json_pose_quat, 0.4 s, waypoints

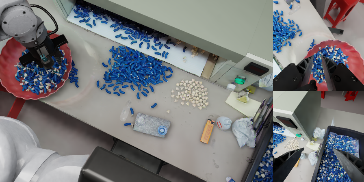R 352 -303 243, 54 14 -83, 26 -97 0, 82. L 222 360 97, -13 -21 -97, -84 55 0, 21. Camera 99 21 914, 19 9 -98, 43 -90 0
{"right": {"position": [0.352, -0.303, 0.243], "rotation": [0.036, -0.948, -0.124, -0.289], "gripper": 0.082}, "left": {"position": [0.222, 0.360, 0.097], "rotation": [0.110, 0.471, -0.873, 0.060], "gripper": 0.021}}

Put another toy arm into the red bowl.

{"left": {"position": [0.214, 0.213, 0.072], "rotation": [0.120, 0.389, -0.912, 0.051], "gripper": 0.022}}
